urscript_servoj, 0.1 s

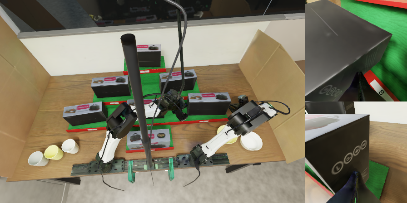R joints -65 121 86 -75 -67 -104, 285 -501 143, 78 51 -37, 49 -86 -14, 0. L joints -54 121 83 7 13 109, 318 -246 125, 30 -79 -53, -1 55 -83, 0. Camera -188 -26 972, 54 -1 -84, -6 -100 -3
servoj([-1.1364, 2.1116, 1.5034, -1.3036, -1.1665, -1.8067]) # right
rq_move(255) # right
servoj([-0.9508, 2.1160, 1.4489, 0.1154, 0.2293, 1.9019]) # left
rq_move(255) # left

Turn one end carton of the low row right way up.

servoj([-1.1297, 2.0386, 1.4744, -1.3560, -1.1633, -1.7772]) # right
servoj([-0.9420, 2.0845, 1.4984, 0.0741, 0.3079, 1.9101]) # left
